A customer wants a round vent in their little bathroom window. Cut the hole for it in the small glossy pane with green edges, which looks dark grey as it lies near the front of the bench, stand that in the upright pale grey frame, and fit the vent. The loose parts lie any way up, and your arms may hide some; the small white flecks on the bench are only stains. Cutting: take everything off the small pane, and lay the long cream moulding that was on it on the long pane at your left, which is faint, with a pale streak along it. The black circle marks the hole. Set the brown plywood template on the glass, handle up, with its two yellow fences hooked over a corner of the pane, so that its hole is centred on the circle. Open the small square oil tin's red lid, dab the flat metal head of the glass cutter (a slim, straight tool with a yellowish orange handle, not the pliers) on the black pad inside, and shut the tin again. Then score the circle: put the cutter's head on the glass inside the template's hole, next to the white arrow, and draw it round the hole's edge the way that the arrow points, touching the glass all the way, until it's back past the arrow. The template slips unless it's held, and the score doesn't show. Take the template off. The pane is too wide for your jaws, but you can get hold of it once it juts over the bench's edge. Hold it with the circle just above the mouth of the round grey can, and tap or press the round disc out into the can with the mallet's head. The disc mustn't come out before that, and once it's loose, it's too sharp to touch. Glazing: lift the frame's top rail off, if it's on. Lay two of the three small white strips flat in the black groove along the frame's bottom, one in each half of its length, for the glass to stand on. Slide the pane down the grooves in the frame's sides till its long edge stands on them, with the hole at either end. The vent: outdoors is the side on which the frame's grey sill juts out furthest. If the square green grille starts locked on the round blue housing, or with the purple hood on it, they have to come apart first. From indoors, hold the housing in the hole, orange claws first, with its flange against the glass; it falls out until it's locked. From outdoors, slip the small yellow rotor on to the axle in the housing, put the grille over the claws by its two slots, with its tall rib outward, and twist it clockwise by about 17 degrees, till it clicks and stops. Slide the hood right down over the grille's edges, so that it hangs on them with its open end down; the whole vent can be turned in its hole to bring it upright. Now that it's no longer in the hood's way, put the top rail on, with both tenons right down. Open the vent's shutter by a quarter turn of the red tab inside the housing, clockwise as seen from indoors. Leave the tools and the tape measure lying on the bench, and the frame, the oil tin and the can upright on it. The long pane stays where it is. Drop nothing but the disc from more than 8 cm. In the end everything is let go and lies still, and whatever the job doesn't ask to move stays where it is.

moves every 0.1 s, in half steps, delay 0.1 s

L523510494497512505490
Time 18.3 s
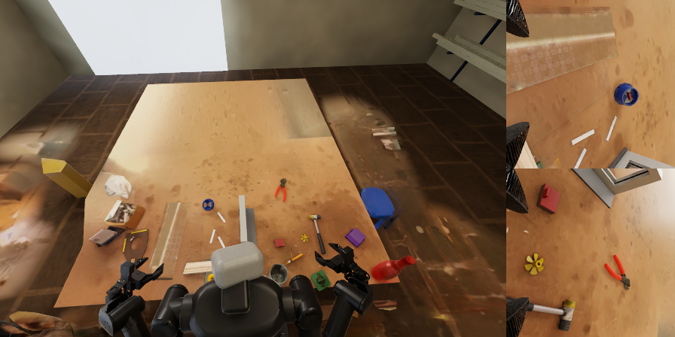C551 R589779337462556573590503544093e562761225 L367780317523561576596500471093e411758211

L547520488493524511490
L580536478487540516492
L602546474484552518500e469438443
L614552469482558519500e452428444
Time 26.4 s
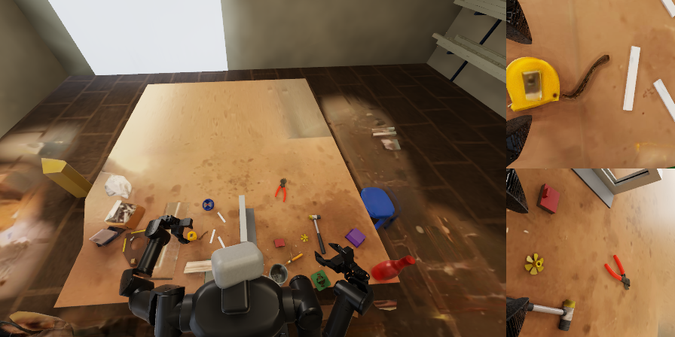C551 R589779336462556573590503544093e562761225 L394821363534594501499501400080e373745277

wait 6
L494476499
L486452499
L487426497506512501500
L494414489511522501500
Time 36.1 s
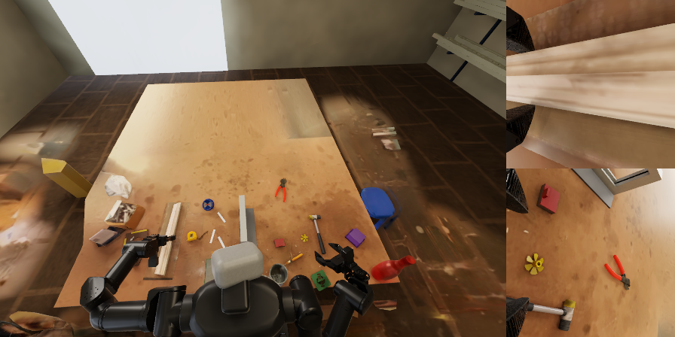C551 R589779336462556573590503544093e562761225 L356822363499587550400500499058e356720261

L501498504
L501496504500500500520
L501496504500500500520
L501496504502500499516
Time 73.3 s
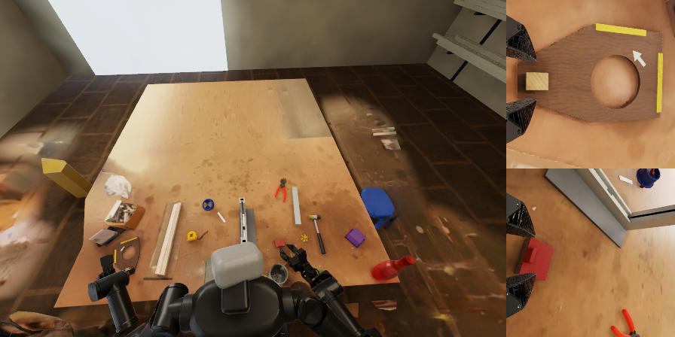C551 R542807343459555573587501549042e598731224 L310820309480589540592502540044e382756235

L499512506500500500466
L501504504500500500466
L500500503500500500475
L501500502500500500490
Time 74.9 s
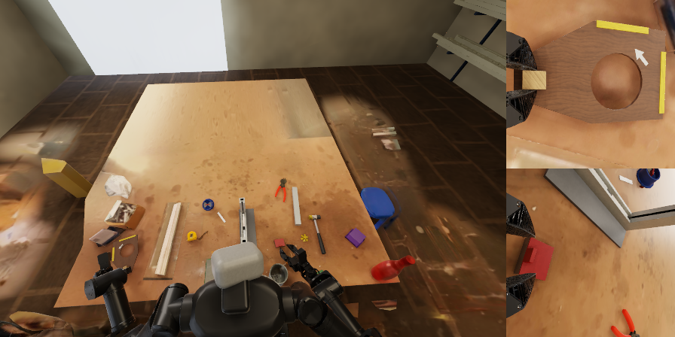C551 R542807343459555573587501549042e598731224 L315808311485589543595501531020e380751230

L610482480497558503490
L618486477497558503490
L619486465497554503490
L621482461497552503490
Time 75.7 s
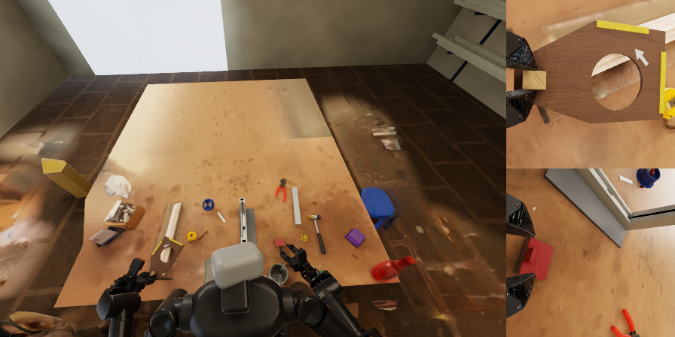C551 R542807343459555573587501549042e598731224 L364801299516590541589505455020e391734199

L608498430497552505490
L605504423495554504490
L614512438494554502490
L620518457494554502490
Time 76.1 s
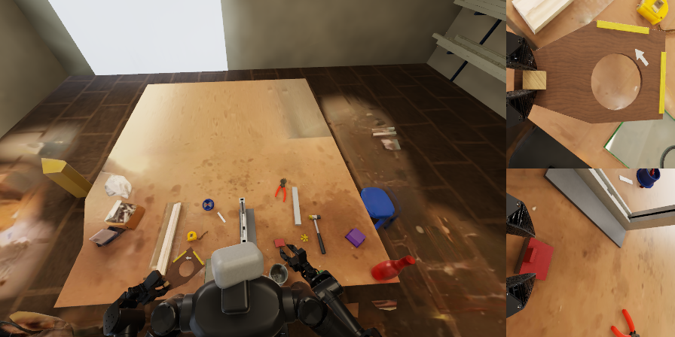C551 R542807343459555573587501549042e598731224 L386801286526592531565507424020e396723190

L623520503496548498490
L617524539496538495490
L615522566498536494490
L615520572498534494490
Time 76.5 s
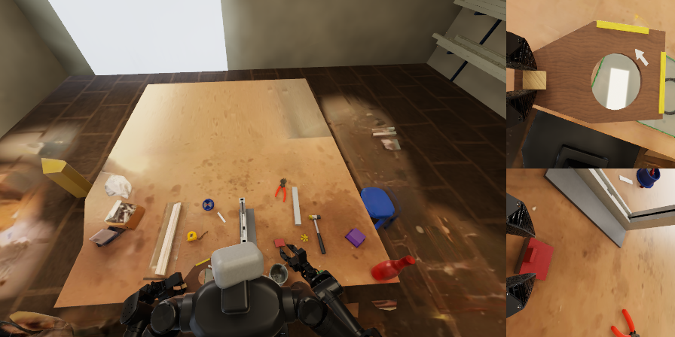C551 R542807343459555573587501549042e598731224 L408807291534592518540503409020e386723199

L615520574499534493490
L613520573499534493490
L583516554499526496490
L556510537499520498490e481540585
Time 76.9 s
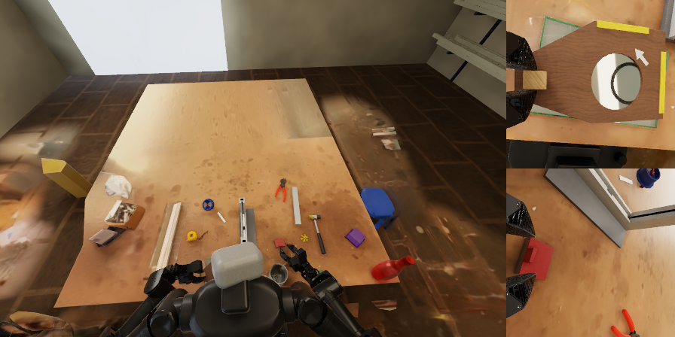C551 R542807343459555573587501549042e598731224 L429811305541591509520501402020e370735222

L545512530499514498490e496538565
L546510532500512497490
L532520523502510499490
L519530513500506500490
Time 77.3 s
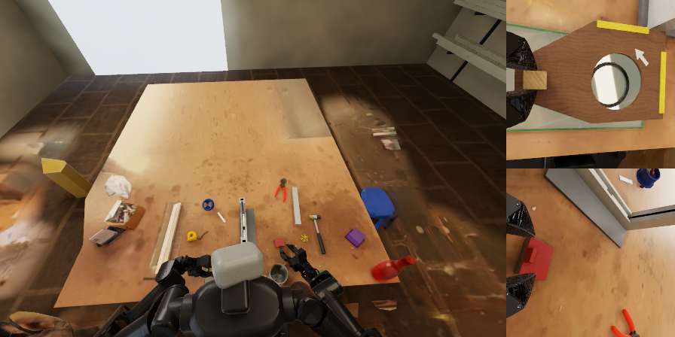C551 R542807343459555573587501549042e598731224 L437814310542590506512501401020e368741235

L508520504
L505504503
hold
hold
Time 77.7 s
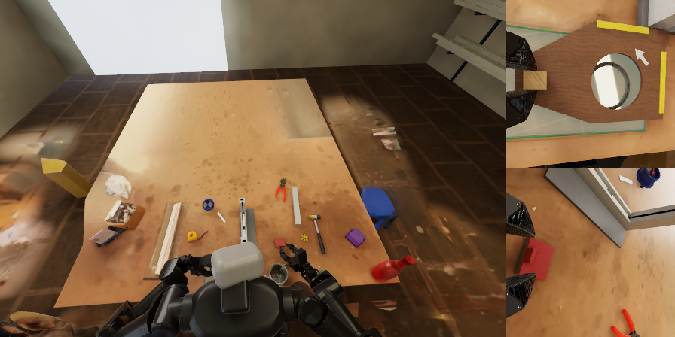C551 R542807343459555573587501549042e598731224 L437817311542591504511500401020e369743237

hold
L501506502501502502490
L500512500501504502490
L499514498
L496512498
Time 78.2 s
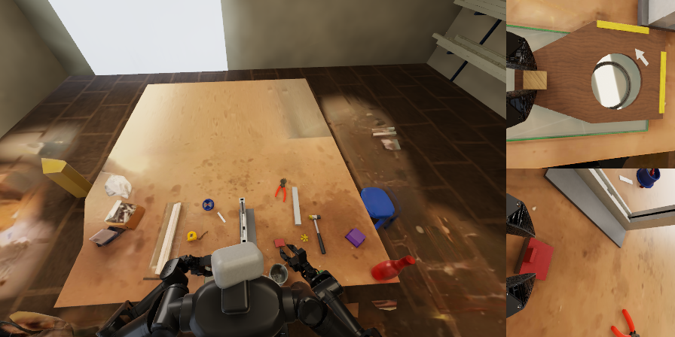C551 R542807343459555573587501549042e598731224 L437819311542591504509500400020e369743238

L496508495
L497506493
L494504492
L492502491
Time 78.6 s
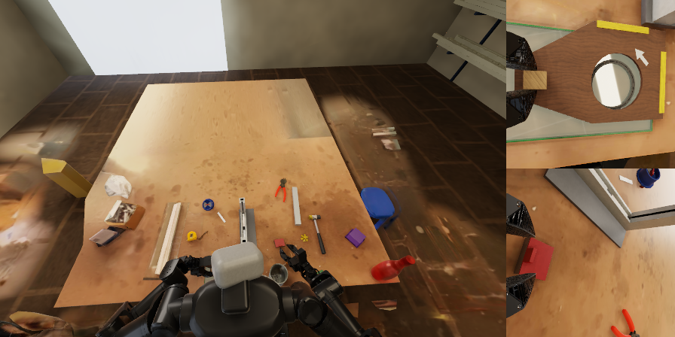C551 R542807343459555573587501549042e598731224 L437820310542591504509501400020e369743237

L492502491
L492502491
L492504493
L492508493497500500490
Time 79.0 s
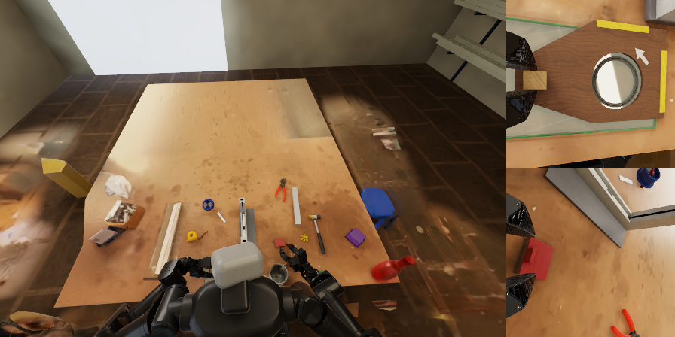C551 R542807343459555573587501549042e598731224 L436820309542591504509501400020e368741235

L493506495
L493504498
L495504497
L495504497
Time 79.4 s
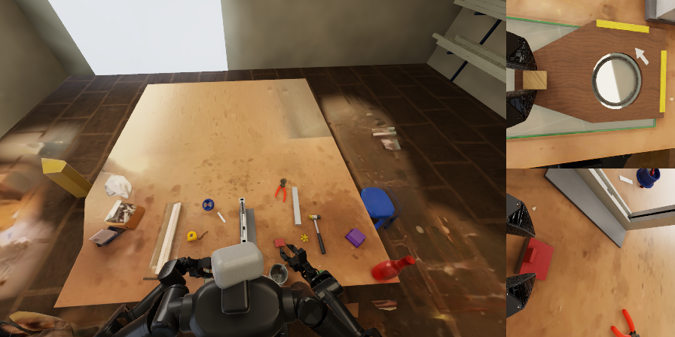C551 R542807343459555573587501549042e598732225 L435820309542591504509500400020e368741235

L495504497
L495504497
L495504497
L495504497
L495504497
L495504497
L496504498
L496504498
L496504498
L496504498
L496504498
L496504498
L496504498
L496504498
L496504498
R495514507502504499500 L496504498
R490528513502508499500 L496504498
R485536517501508502500 L496504498
R487536519501506502500 L496504498
R490528516 L496504498
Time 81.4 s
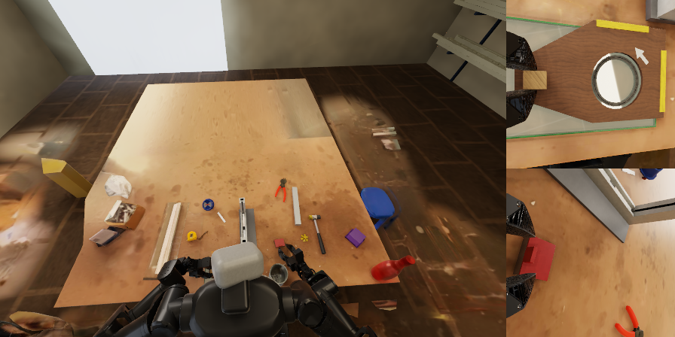C551 R540813346463554575589500545042e596737226 L435820309542591504509500400020e368741235

R492520512 L496504498
R493516511 L496504498
R495516509 L496504498
R497510505500502500473 L496504498
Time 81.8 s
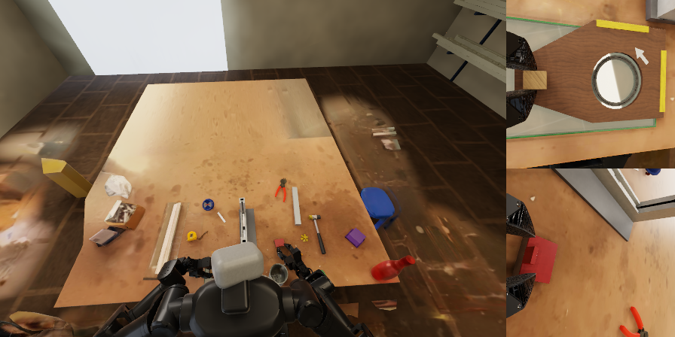C551 R539817348463554575590500544042e594741228 L435820309542591504509500400020e368741235

R497504503500502500473 L496504498
R497500500498500501481 L496504498
R498498501500500500493 L496504498
R500500500500500500493 L496504498
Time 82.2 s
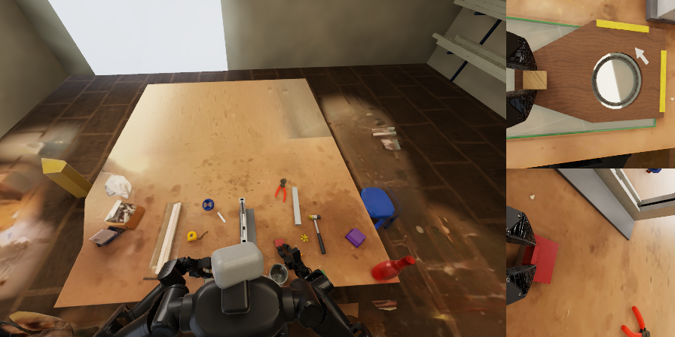C551 R539817348463554576590500544022e594741229 L435820309542591504509500400020e368741235

R500500500500500500493 L496504498
L496504498
L496504498
L496504498
L496504498
L496504498
L496504498
L496504498
L496504498
L496504498
L496504498
L496504498
L496504498
L496504498
R500496500 L496504498
R500492500 L496504498
R498488501492500499490 L496504498
R500486503485500497490 L496504498
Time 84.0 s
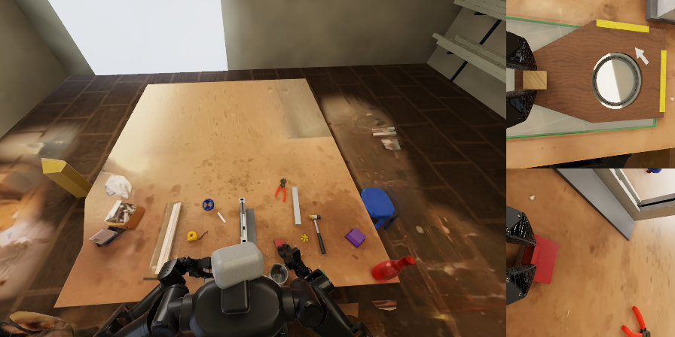C551 R539817348464557574590501543022e595741230 L435820309542591504509500400020e368741235

R499482508482498497490 L496504498
R499480511481498495490 L496504498
R500480513475500495490 L496504498
R499478514472500494490 L496504498
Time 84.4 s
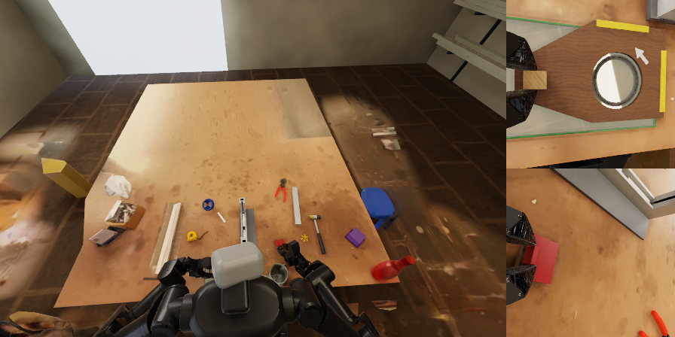C551 R539815348466571562590507543022e598742238 L435820309542591504509500400020e368741235

R500478518469498494490 L496504498
R499478521469498494490 L496504498
R500480526468500492490e472554621 L496504498
R498480530469500494504e461548630 L496504498
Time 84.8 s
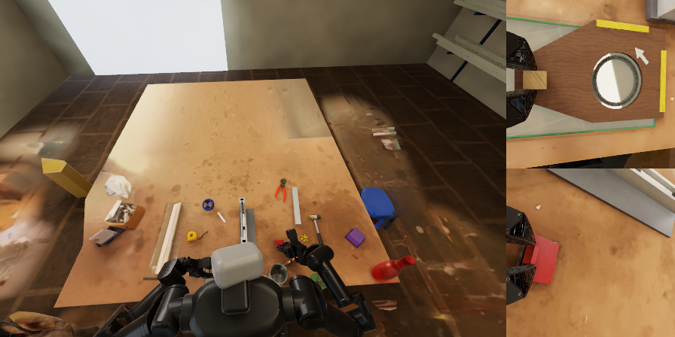C551 R538813348469586540590513541022e597749257 L435820309542591504509500400020e368741235

R497484531476500496500 L496504498
R499486527483502498490 L496504498
R497490518483502498490e524464568 L496504498
R500496513482500497490e539444567 L496504498
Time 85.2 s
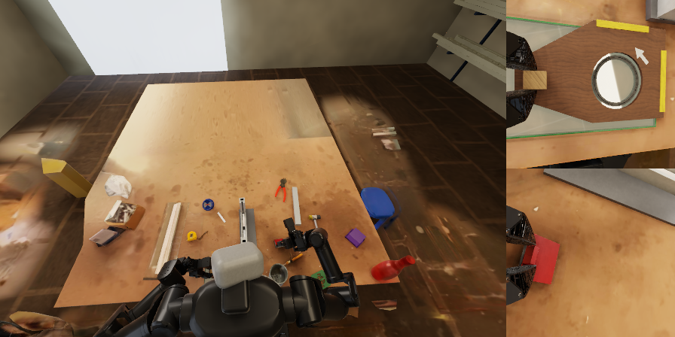C551 R537810352471592526591518538022e593752277 L435820309542591504509500400020e368741235

R506498511475498492490 L496504498
R503496513468500492490 L496504498
R501494520464500493490e494434613 L496504498
R504494520464500491490e481434610 L496504498
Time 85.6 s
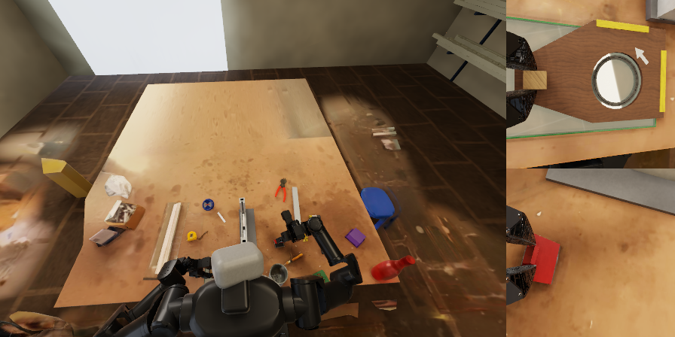C551 R536810353474596504591524534022e594741295 L435820309542591504509500400020e368741235

R508494522466500489490 L496504498
R505498522464500491490 L496504498
R502500519474500493490 L496504498
R504500515485500494490 L496504498
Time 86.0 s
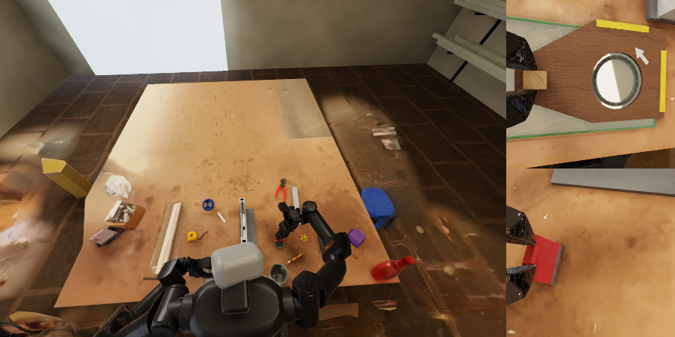C551 R537809356479596480592526528022e587732313 L435820309542591504509500400020e368741235

R503498510489502496490e478468536 L496504498
R502500509489502496490e477468535 L496504498
R506500511489500496490 L496504498
R502500506487500497490 L496504498
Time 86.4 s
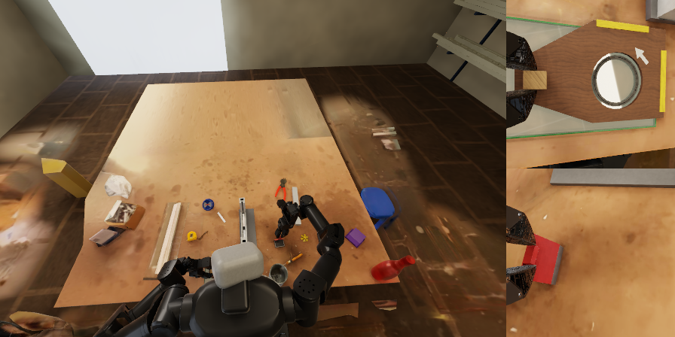C551 R536809357479594472593528525022e581725321 L435820309542591504509500400020e368741235

R509500508492500493490 L496504498
R509500508495498494504 L496504498
R507502505493500495500e473460527 L496504498
R508500507493500495490 L496504498
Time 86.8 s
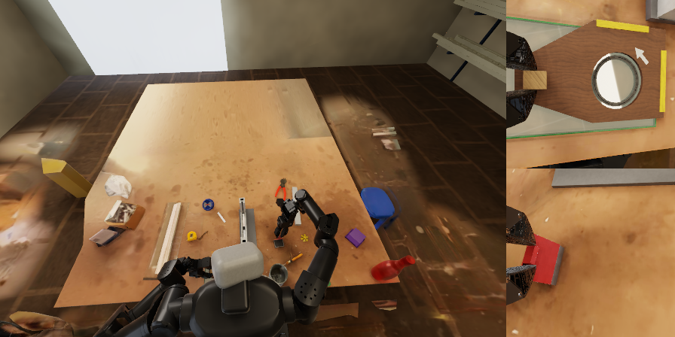C551 R536809358481592466593528523022e575718328 L435820309542591504509500400020e368741235

R511500507493498495490 L496504498
R508500507495500497504 L496504498
R508500507495500497500 L496504498
R509502505495500497490 L496504498
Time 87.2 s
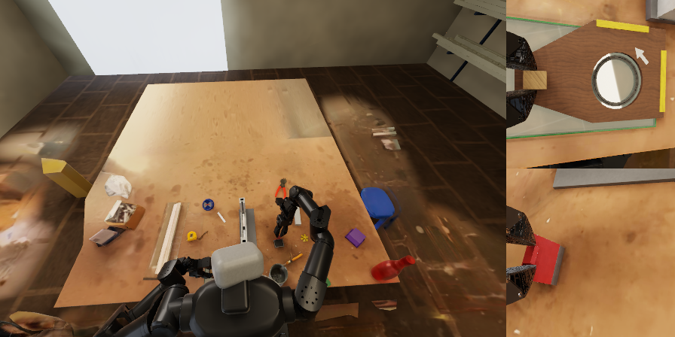C551 R536809358481590461593529522022e569713332 L435820309542591504509500400020e368741235

R508502504498498494490 L496504498
R507502502499500496504 L496504498
R507502502 L496504498
R507502502502500499490 L496504498
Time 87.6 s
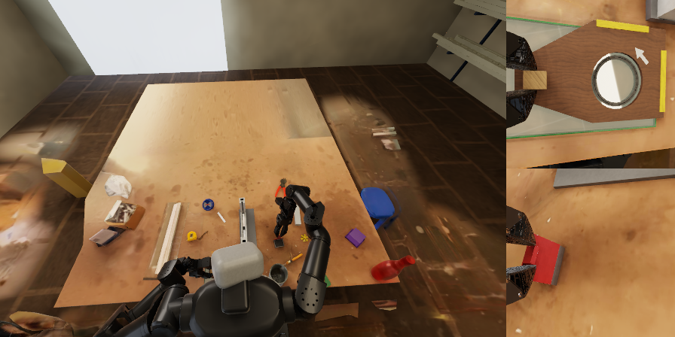C551 R536809358482590460593528522022e565711334 L435820309542591504509500400020e368741235

R507502502 L496504498
R506502501500500500504 L496504498
R503502500499500498490 L496504498
R501500502499500498493 L496504498
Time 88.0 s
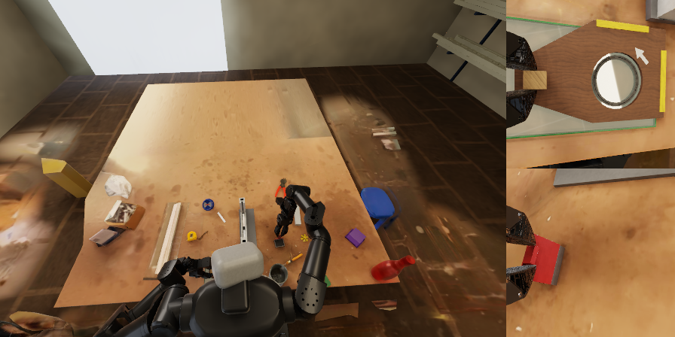C551 R537809359483590460594527522022e565710334 L435820309542591504509500400020e368741235

R500500500500500500493 L496504498
R500500500500500500493 L496504498
L496504498
L496504498
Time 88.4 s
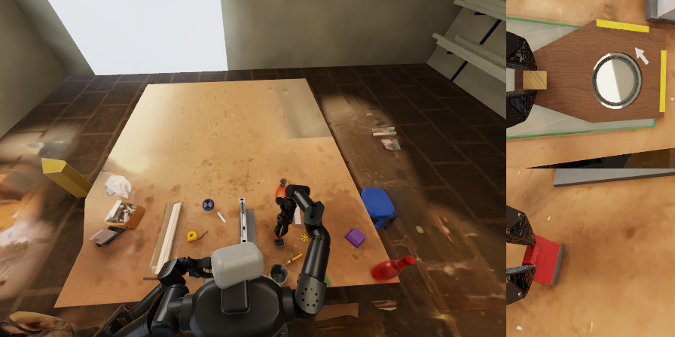C551 R537809359483590460594527522022e565710334 L435820309542591504509500400020e368741235

L496504498
L496504498
R500500500500500500516 L496504498
R500500500500500500516 L496504498
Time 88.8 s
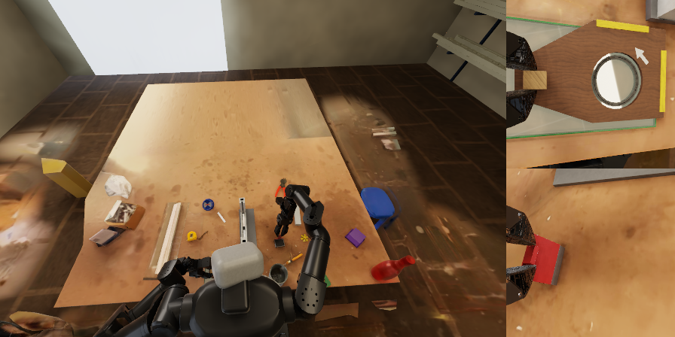C551 R537809359483590460594527522025e565710334 L435820309542591504509500400020e368741235

R499500498500500500513 L496504498
R499500498500500500505 L496504498
L496504498
L496504498
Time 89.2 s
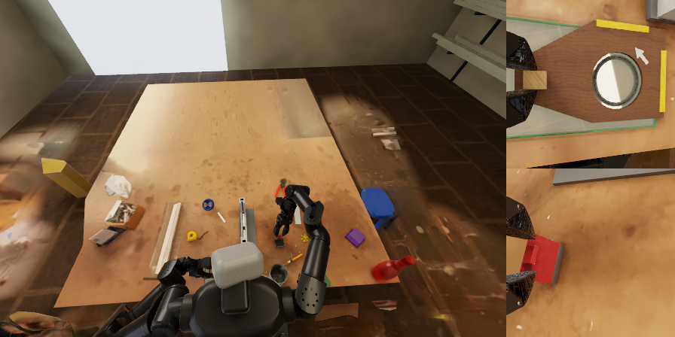C551 R537809359484590460594527522037e565710334 L435820309542591504509500400020e368741235

L496504498
L496504498
R503476510 L496504498
R508454519 L496504498
R513450510503506497494 L496504498
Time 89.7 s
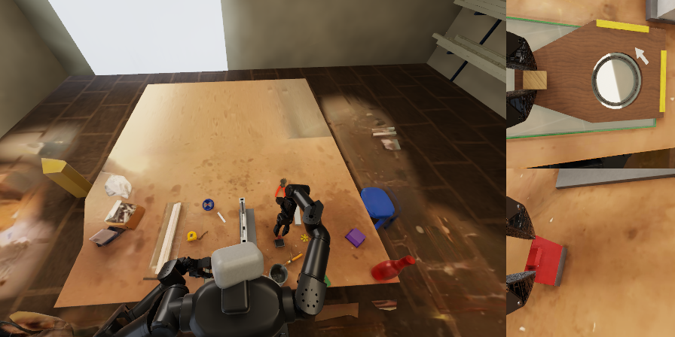C551 R537805360482590459593529521037e566707334 L435820309542591504509500400020e368741235

R518460488502514493494 L496504498
R523468471498518494500 L496504498
R522466470498516494500e549432478 L496504498
R520480461499522493500e554426469 L496504498
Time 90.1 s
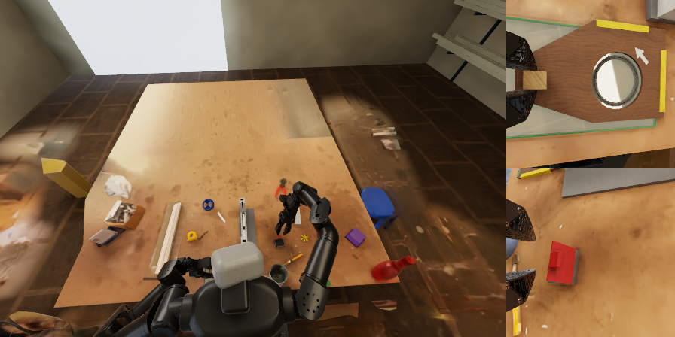C551 R539797356480590462596526510032e575697330 L435820309542591504509500400020e368741235

R522494448500528490500 L496504498
R524502434497530493500 L496504498
R516498438498528494500 L496504498
R509498457498522494500 L496504498
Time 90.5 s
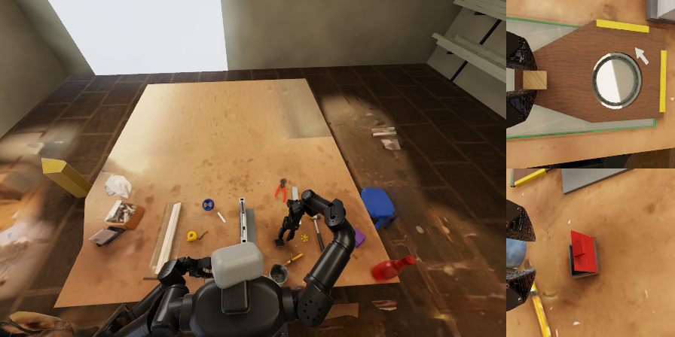C551 R542797346478592467597520488032e587687322 L435820309542591504509500400020e368741235

R503500472497516497500 L496504498
R503502482500514497500 L496504498
R505504481500514497500 L496504498
R502502480499516498500 L496504498
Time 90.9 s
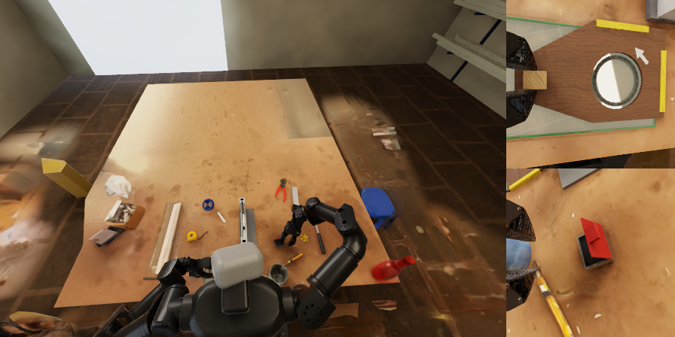C551 R543798341476592469596517477032e596687314 L435820309542591504509500400020e368741235

R502502480497516497500 L496504498
R498502481497516497500 L496504498
R490500482497516500500 L496504498
R490504482497522500500 L496504498
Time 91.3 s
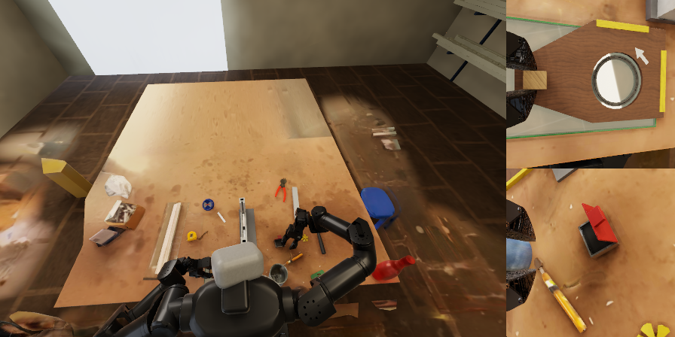C551 R545799338476593472593514466032e606696303 L435820309542591504509500400020e368741235

R494512479497530497500 L496504498
R497514474496530495500 L496504498
R499512473499528496500 L496504498
R498514476499530496500 L496504498
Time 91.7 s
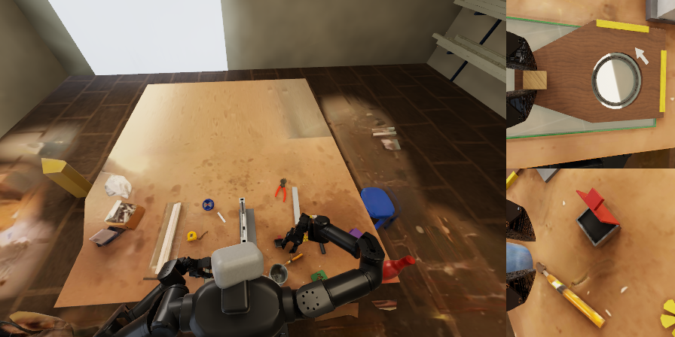C551 R545802334474594477583510446032e611703293 L435820309542591504509500400020e368741235

R500516474498530494500 L496504498
R500516474498528494500 L496504498
R500516474498528494500 L496504498
R501512479499524496500 L496504498
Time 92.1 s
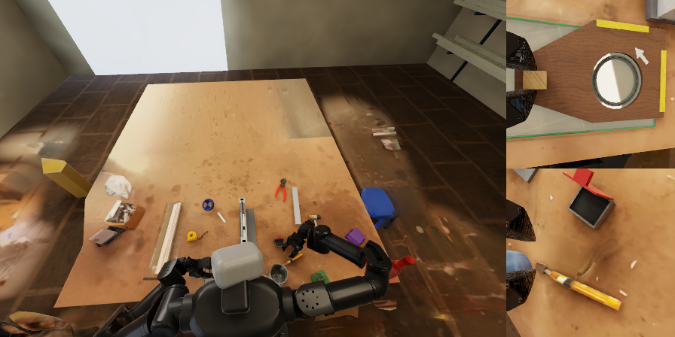C551 R545805330474595483569506428032e614704286 L435820309542591504509500400020e368741235

R498508481497516497500 L496504498
R499508486497514497500 L496504498
R499508486500514497500 L496504498
R500508487500514497500 L496504498
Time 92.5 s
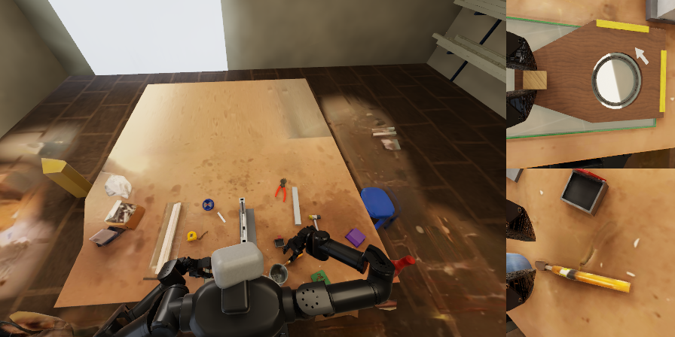C551 R545807327474595485560504420032e615704282 L435820309542591504509500400020e368741235

R498508488499514498500 L496504498
R500508487497514497500 L496504498
R500506487497516497500 L496504498
R497506490499512498500 L496504498
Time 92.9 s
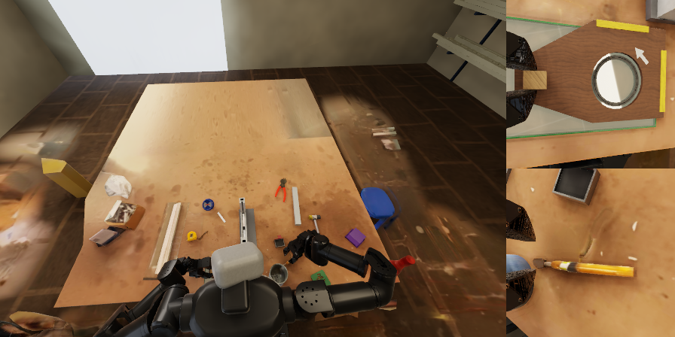C551 R546809326475596488551502414032e615704280 L435820309542591504509500400020e368741235

R498506491497508500500 L496504498
R499504493497508500500 L496504498
R499504493499510498500 L496504498
R499504493498510501500 L496504498
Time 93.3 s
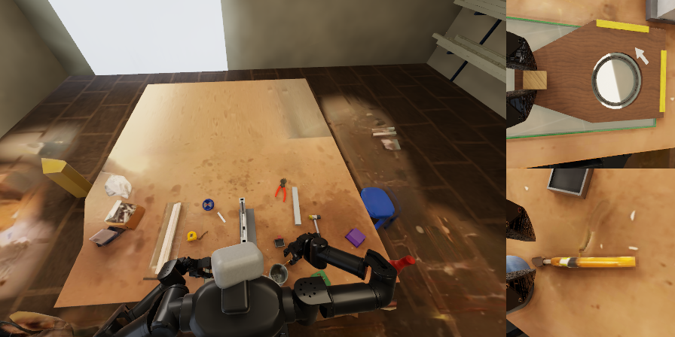C551 R546810324476597490545502411032e616705279 L435820309542591504509500400020e368741235

R498502491498508501500 L496504498
R501504492497510500500 L496504498
R498504494497510500500 L496504498
R496502495497506503500 L496504498
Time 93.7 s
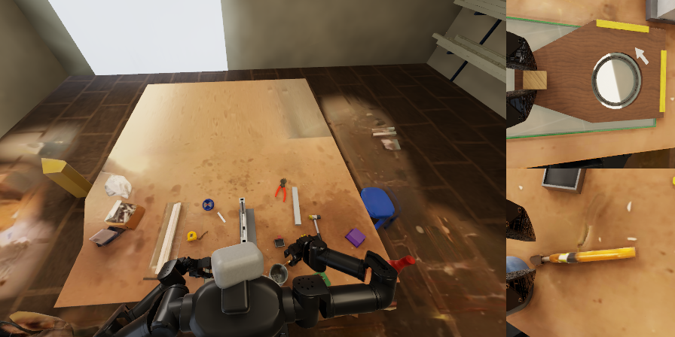C551 R546811323478597492540501408032e616705278 L435820309542591504509500400020e368741235

R495500497 L496504498
L496504498
L496504498
L496504498
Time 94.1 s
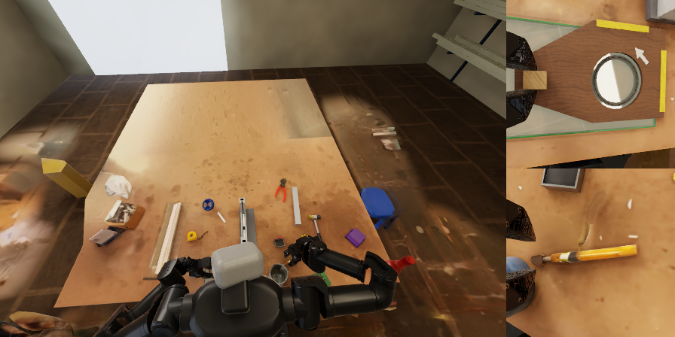C551 R546811323477597491539501408032e616706277 L435820309542591504509500400020e368741235

L496504498
L496504498
L496504498
L496504498
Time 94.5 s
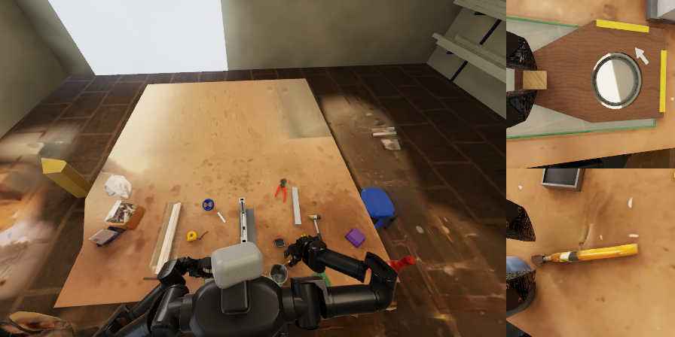C551 R546811323476597491539501408032e616707277 L435820309542591504509500400020e368741235

L496504498
Re499494506 L496504498
Re499494508 L496504498
Re499494508 L496504498
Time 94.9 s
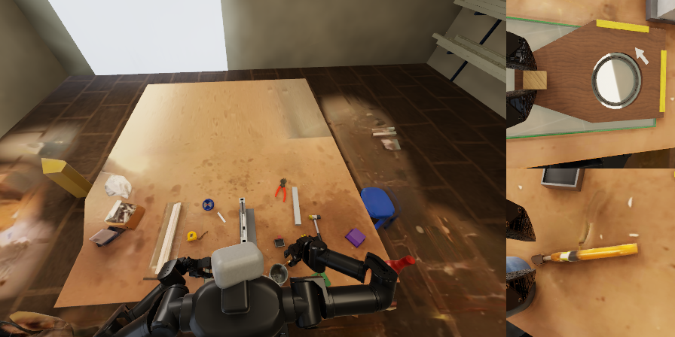C551 R546811323476597491539501408032e616707277 L435820309542591504509500400020e368741235

Re499494508 L496504498
Re499494508 L497504497
Re499494508 L496504498
Re499494508 L496504498
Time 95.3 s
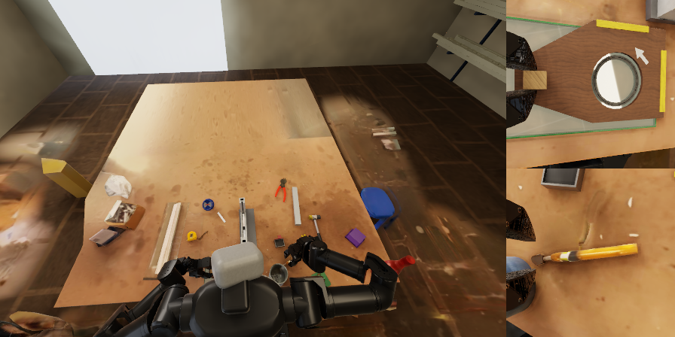C551 R546811323476597491539501408032e616708277 L435820309542591504509500400020e368741235

R499516496500494500500 L496504498
R497534493500490500500 L496504498
R496544488498490501500 L496504498
R496542488498490501500 L496504498
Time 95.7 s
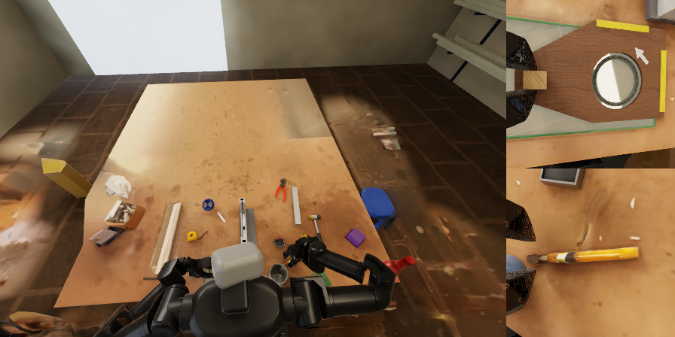C551 R545816322476596490544501410032e615711277 L435820309542591504509500400020e368741235

R498534491499494498500 L496504498
R498526494 L496504498
R496522495 L496504498
R499522496 L496504498
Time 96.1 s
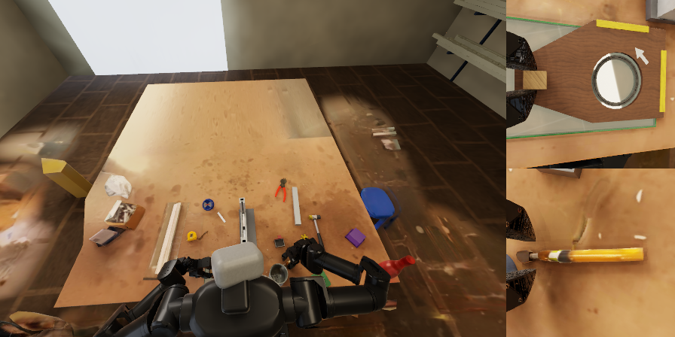C551 R544822321477597489547501412032e614717276 L435820309542591504509500400020e368741235

R499512496500500500468e497518490 L496504498
R500504497500500500468e498512491 L496504498
R500500500500500500478 L496504498
R501500502500500500492 L496504498
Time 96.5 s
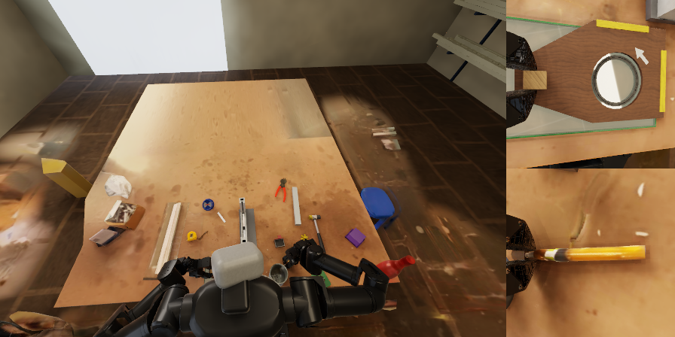C551 R544823320477596488547500412008e614719275 L435820309542591504509500400020e368741235

R501500502500500500492 L496504498
R501500502500500500492 L496504498
L496504498
L496504498
L496504498
L496504498
L496504498
L496504498
L496504498
L496504498
L496504498
L496504498
L496504498
L496504498
L496504498
R500478500 L497504497
R500456500 L496504498
R500442510513488500492 L496504498
